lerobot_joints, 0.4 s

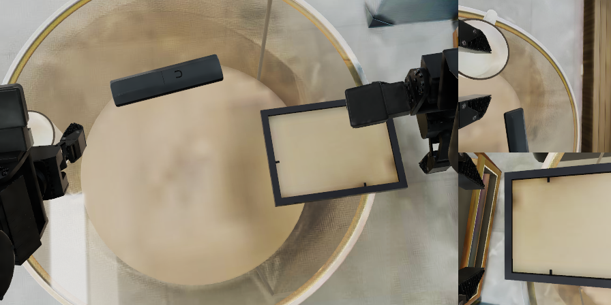R joints -43 -48 77 -98 20 52 62, 387 -286 26, 0 -9 -100, 100 0 0, 72. L joints 5 20 -2 -116 36 64 20, 446 254 82, 62 -1 -79, -3 -100 0, 26. Camera 160 39 920, 26 -4 -97, -14 -99 0
{"right_j1.pos": -42.7, "right_j2.pos": -47.9, "right_j3.pos": 76.6, "right_j4.pos": -98.5, "right_j5.pos": 19.6, "right_j6.pos": 51.8, "right_j7.pos": 62.1, "right_grip.pos": 87, "left_j1.pos": 4.7, "left_j2.pos": 19.8, "left_j3.pos": -1.9, "left_j4.pos": -116.1, "left_j5.pos": 36.0, "left_j6.pos": 64.0, "left_j7.pos": 20.2, "left_grip.pos": 31}

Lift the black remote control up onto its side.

{"right_j1.pos": -42.7, "right_j2.pos": -47.9, "right_j3.pos": 76.6, "right_j4.pos": -98.5, "right_j5.pos": 19.6, "right_j6.pos": 51.9, "right_j7.pos": 62.1, "right_grip.pos": 86, "left_j1.pos": 5.0, "left_j2.pos": 19.6, "left_j3.pos": -1.0, "left_j4.pos": -118.1, "left_j5.pos": 36.9, "left_j6.pos": 66.1, "left_j7.pos": 20.8, "left_grip.pos": 34}
